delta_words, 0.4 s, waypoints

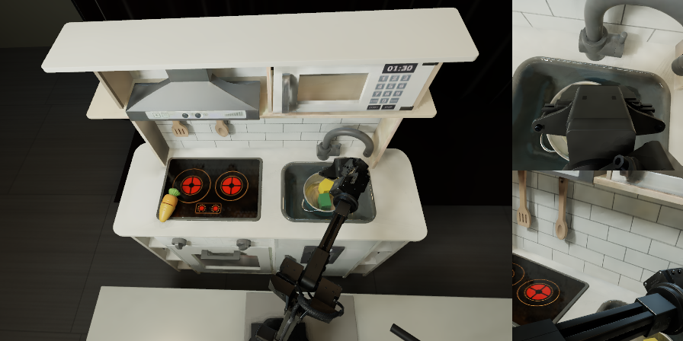R 158 683 390, -9 81 58, 99 2 12, 35. Camera 797, -6 86 50, 100 7 0

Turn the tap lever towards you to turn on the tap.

R right 16 up 29 away 48 tipaway 22 cw 3 close 1
